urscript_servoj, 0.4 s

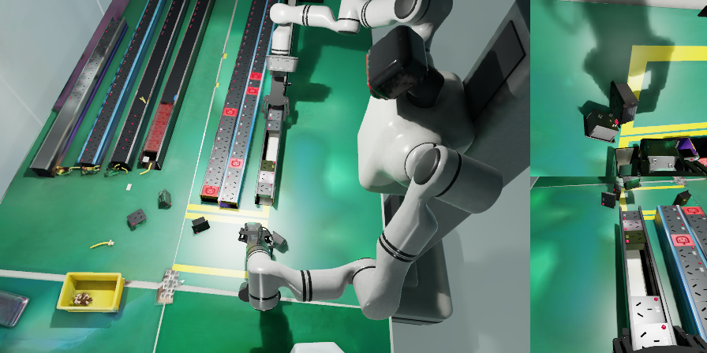R joints 28 90 -86 -43 -101 -90 71, 322 -262 70, 1 57 -82, 100 -1 0, 61. L joints -18 -103 77 68 110 88 99, 339 177 84, 17 -65 -74, 98 8 16, 35. Camera 262 546 1014, 6 -51 -86, -99 -11 0
servoj([0.4942, 1.5623, -1.5017, -0.7420, -1.7679, -1.5657, 1.2331]) # right
rq_move(4) # right
servoj([-0.3214, -1.8027, 1.3430, 1.1923, 1.9149, 1.5289, 1.7292]) # left
rq_move(109) # left

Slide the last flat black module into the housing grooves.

rq_move(171) # right
servoj([-0.0626, -1.7806, 1.2880, 1.4166, 1.7510, 1.6416, 2.0177]) # left
rq_move(255) # left
